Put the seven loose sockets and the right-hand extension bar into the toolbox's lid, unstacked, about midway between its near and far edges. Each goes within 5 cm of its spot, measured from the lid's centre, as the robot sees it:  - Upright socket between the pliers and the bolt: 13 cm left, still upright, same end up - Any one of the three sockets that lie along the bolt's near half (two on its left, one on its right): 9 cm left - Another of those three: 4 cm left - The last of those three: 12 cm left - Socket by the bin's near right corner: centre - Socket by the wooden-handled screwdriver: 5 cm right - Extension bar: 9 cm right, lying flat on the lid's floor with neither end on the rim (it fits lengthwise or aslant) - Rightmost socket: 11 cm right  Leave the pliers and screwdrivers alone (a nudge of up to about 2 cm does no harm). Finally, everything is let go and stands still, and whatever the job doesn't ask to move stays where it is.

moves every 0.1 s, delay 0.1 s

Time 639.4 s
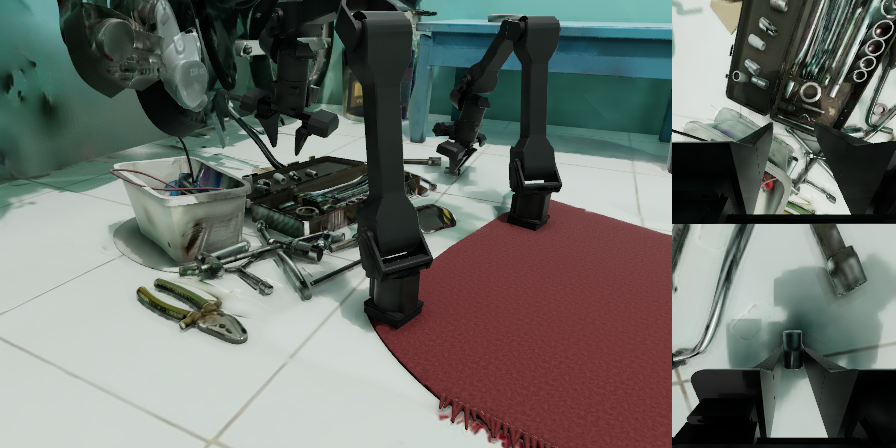C524 R578596565485598515562498579020 L472559482486596525590522464047

R500485500
R499488500
R499488499
R500486500
R500485500
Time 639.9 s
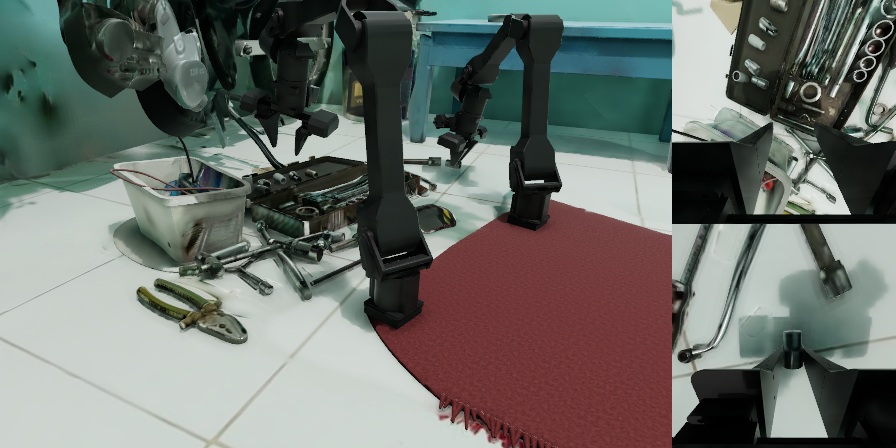C524 R578589565485598515562498579020 L472559482486596525590522464047

R500485500
R500485500
R500485500
R500490501
R500496501
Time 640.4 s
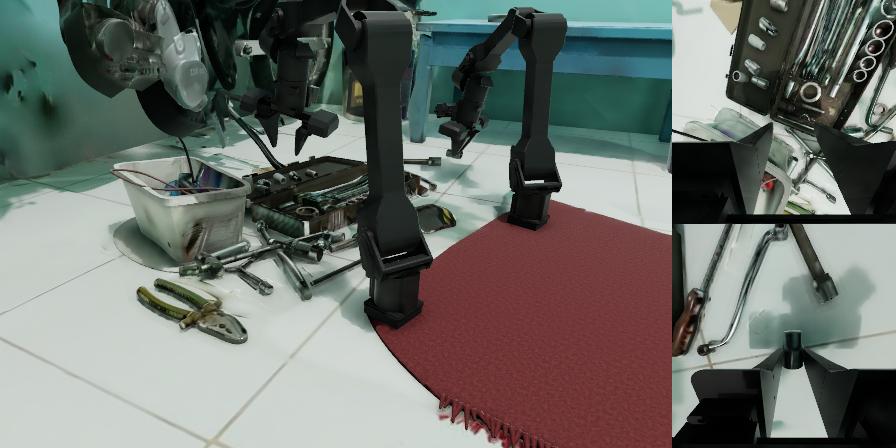C524 R578583565485598515562498579020 L472559482486596525590522464047

hold
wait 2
R495499502
R481496506
R462493511499500500490
R442491513498500500490
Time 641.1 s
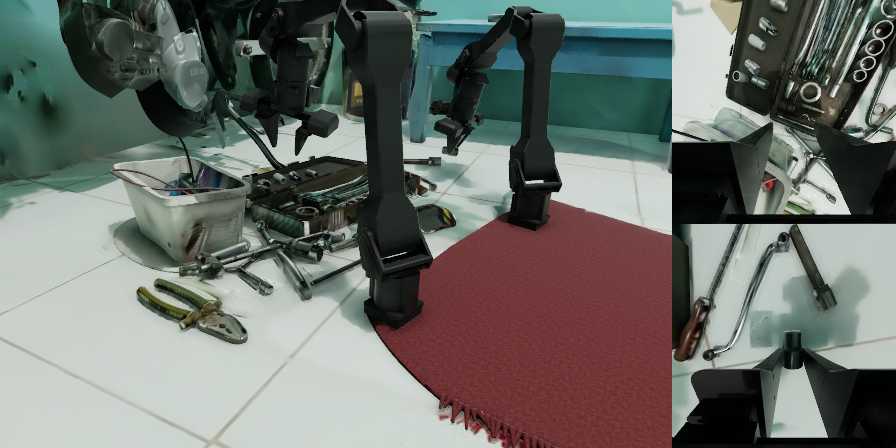C524 R570581567485598515561498579020 L472559482486596525590522464047

R426490510498500500490
R413490502498500500490
R405491491
R402493479498501500490
R407496469
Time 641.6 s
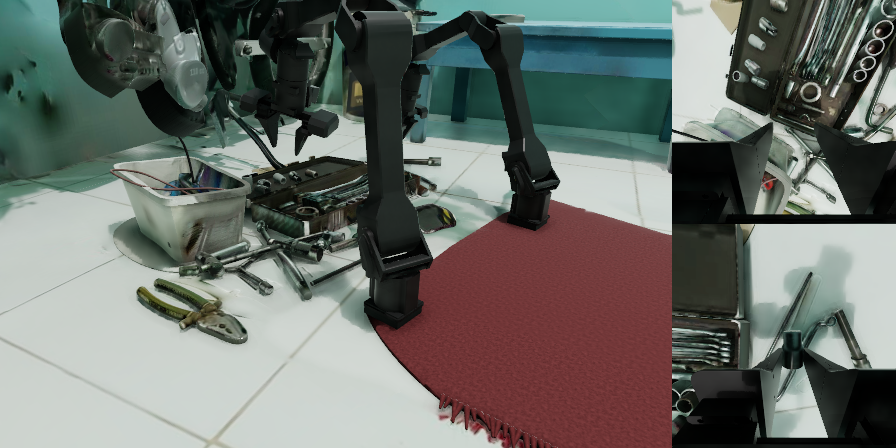C524 R527577565485598512561500579020 L472559482486596525590522464047

R416498461499500501490
R431500460
R449501466
R470500479
R489500491
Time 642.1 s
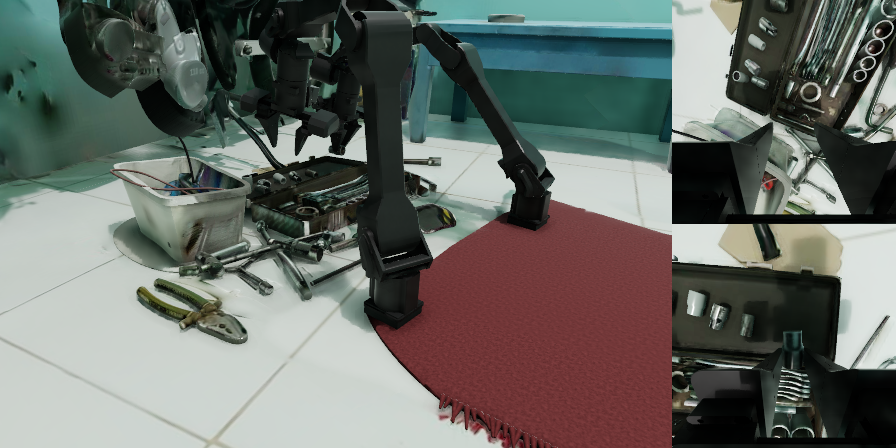C524 R495577547485598511561501579020 L472559482486596525590522464047

hold
hold
hold
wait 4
R498505500
R498510501499500500490
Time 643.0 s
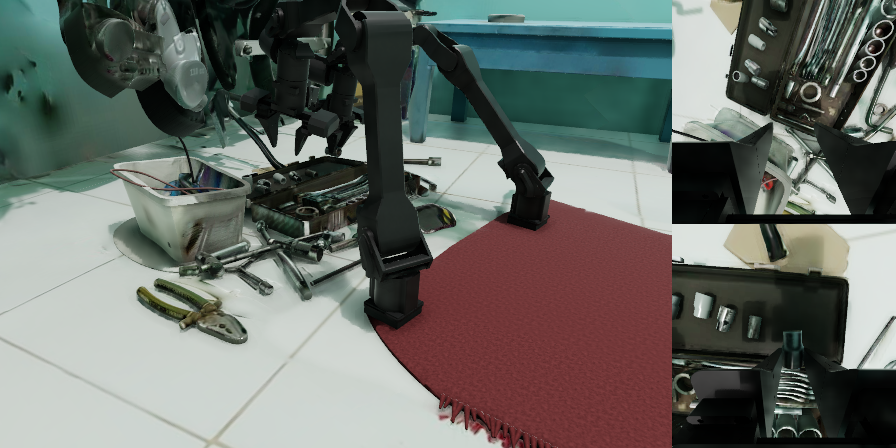C524 R495577547485598511562500579020 L472559482486596525590522464047

R498513501
R498515500
R499514500499500499490
R499515500
R499513501
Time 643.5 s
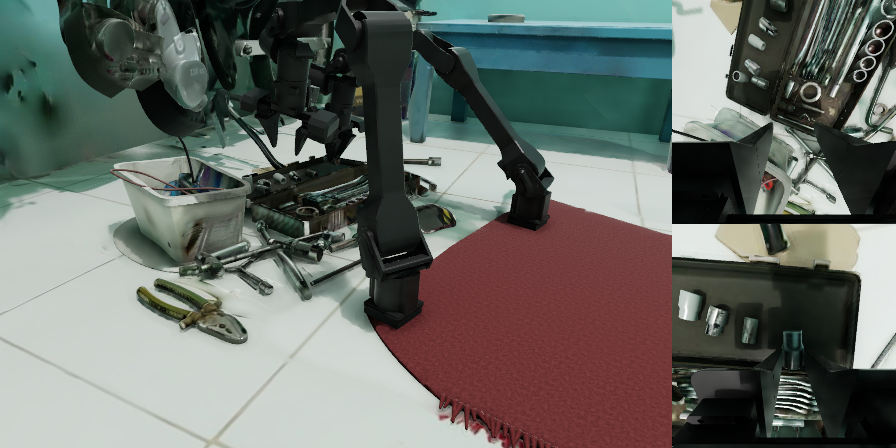C524 R495584548486599510562500579020 L472559482486596525590522464047

R499512501
R500511500
R500509500
R500506500
R500505500
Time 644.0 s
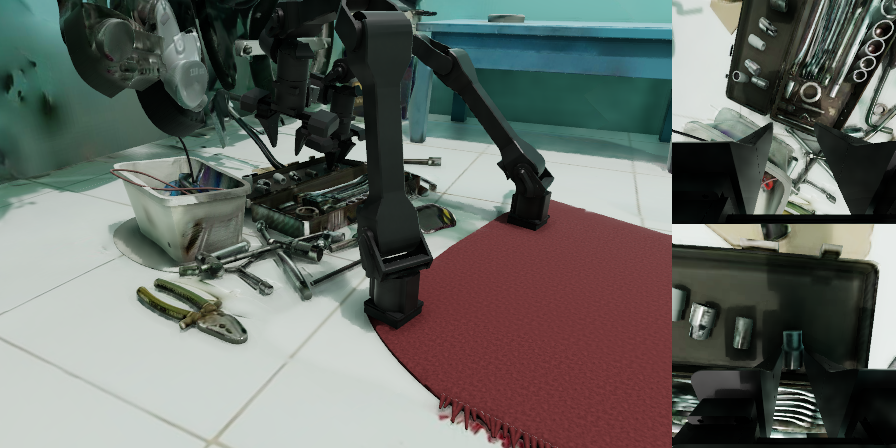C524 R495589548486598510562501579020 L472559482486596525590522464047

R500503500500500499514
R501502500500500499511
R500501500500500500510
hold
hold
